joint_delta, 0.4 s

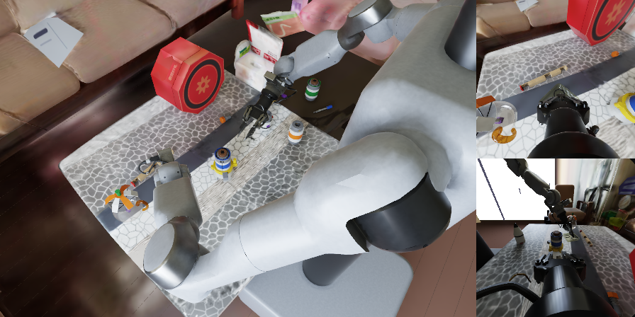R joints -8 51 -74 46 58 38 -56, 457 -128 117, 0 89 -46, 100 0 0, 27. L joints 21 -60 46 -61 -61 23 -5, 592 121 20, 50 -29 -82, -50 -86 0, 0. Camera 28 449 992, 36 -46 -82, -79 -62 0

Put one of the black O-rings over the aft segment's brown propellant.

R500500500500500500500499 L498506499492498505498547
